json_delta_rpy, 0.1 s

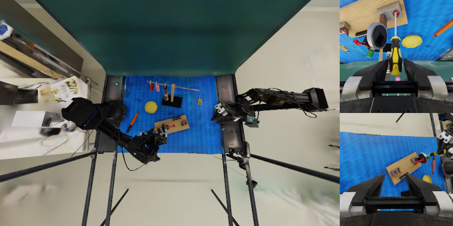R -92 -252 270, -48 54 -69, 20 83 52, 44. L -145 93 196, 57 -3 -82, 5 100 0, 28. Camera -158 7 802, 20 0 -98, 1 -100 0

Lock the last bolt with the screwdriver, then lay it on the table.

{"right": {"grip": 0.73}, "left": {"position": {"x": 0.2, "y": 0.3, "z": 0.3}, "rotation": {"roll": 0.0, "pitch": -0.2, "yaw": -3.8}, "grip": 0.22}}
